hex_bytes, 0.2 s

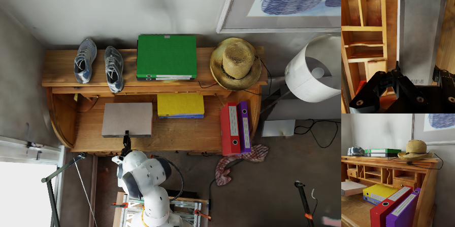R -284 1510 246, -2 19 98, 1 98 -19, 56. Camera 1794, 0 97 25, 100 0 0

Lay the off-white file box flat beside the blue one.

85F86A9417EB7E87FBCFE
